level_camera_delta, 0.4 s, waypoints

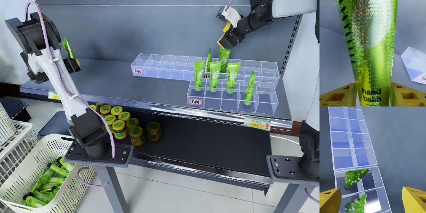R 218 366 846, -57 56 60, 47 -37 80, 60. L -416 465 887, 45 23 86, 82 -47 -31, 30. Camera 1016, -5 64 77, 100 8 0

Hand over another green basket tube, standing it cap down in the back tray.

R494478504513501498501 L550490550518524511470
